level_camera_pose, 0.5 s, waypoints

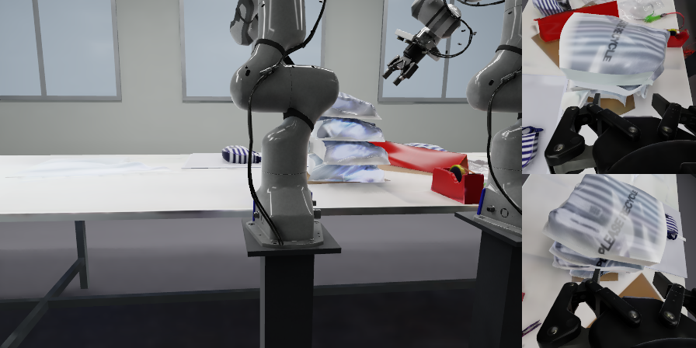R 517 -73 1634, -63 76 13, -19 -32 93, 89. L 141 -69 1591, 59 80 10, 16 1 -99, 89. Camera 323, 0 19 98, 100 0 0
R629482658437576513481468593089 L535483648559580510516501401089

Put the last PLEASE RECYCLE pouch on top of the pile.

R631482658439578514483469594088 L533482647557582509516500401089
